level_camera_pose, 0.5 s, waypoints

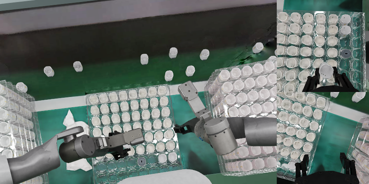R 159 1015 179, -16 94 30, 89 0 46, 71. L -41 1068 112, 48 87 13, 26 0 -97, 30. Camera 1160, 0 96 26, 100 0 0
R540754295484594530589500546071 L490767278548587513526500403030

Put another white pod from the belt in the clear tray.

R540754295484594530589500546072 L492768269548587511524500403020
